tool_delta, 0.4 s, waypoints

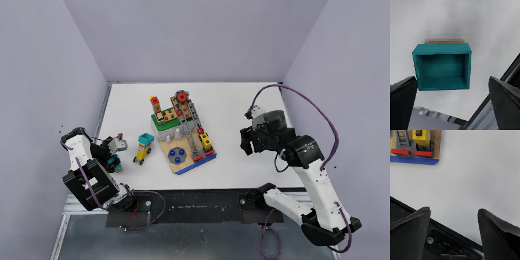R 220 672 351, -34 72 61, 87 0 50, 56. L -384 864 337, 36 92 15, 47 -4 -88, 87. Camera 950, 1 86 51, 100 -1 0

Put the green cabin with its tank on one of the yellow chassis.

R500500501500499500501 L495490513504498500501
